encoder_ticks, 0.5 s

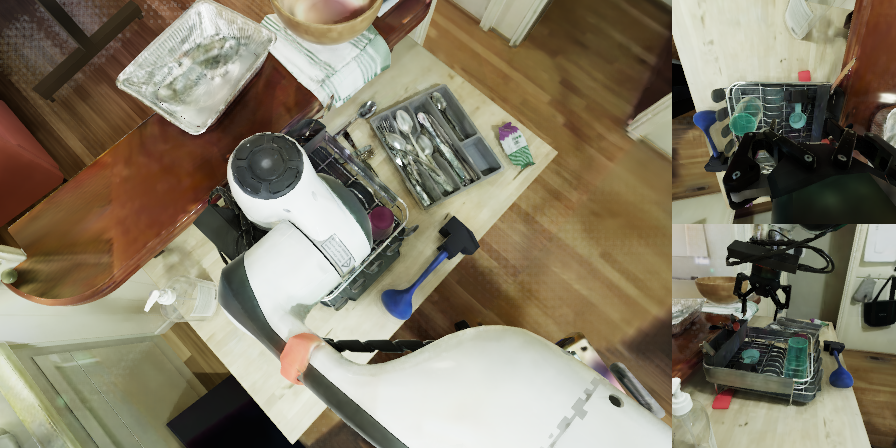R joints 35 20 -18 -100 8 130 87, 653 227 282, 17 6 -98, 94 28 18, 84. Camera 442 217 915, 23 -13 -97, -49 -87 0
2451,2274,1841,905,2137,3522,3042,84

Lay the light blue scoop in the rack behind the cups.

2454,2277,1837,913,2127,3510,3050,84
